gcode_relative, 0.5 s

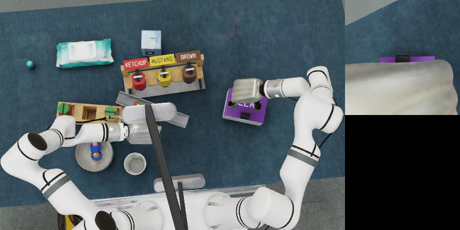R 330 -258 118, -55 -4 -84, 30 92 -24, 52, tips -20 90 127, -33 137 146, -32 81 87, -42 81 67, -56 83 54. L 318 80 134, 52 -11 -85, -42 -90 -14, 17, tips -4 97 115, 13 118 143, 18 80 84, 35 78 77, 50 82 63. Camera 63 27 1569, 18 -2 -98, -11 -99 0

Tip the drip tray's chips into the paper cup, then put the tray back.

T1 G91 G1 X0.0 Y0.0 Z0.0 A0.0 B0.0 C0.0 S57.7
T1 M100 (index) 0.1 0.9 0.1
T2 G91 G1 X-13.4 Y62.6 Z13.6 A2.2 B-1.0 C-11.2 S0.0
